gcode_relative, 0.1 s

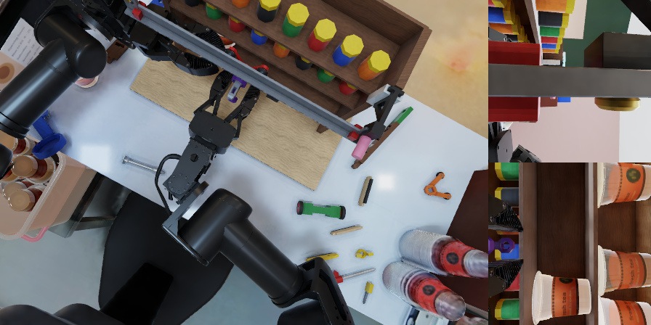R 523 6 241, 99 -1 -12, 1 100 1, 34. L 508 63 298, 2 -97 25, -100 -2 -1, 27. Camera 303 -47 840, 12 -4 -99, 47 -88 9

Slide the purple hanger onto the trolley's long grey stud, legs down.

T1 G91 G1 X-1.5 Y0.4 Z-0.3 A0.0 B0.0 C0.0 S35.1
T2 G91 G1 X0.0 Y0.0 Z0.0 A0.0 B0.0 C0.0 S0.0
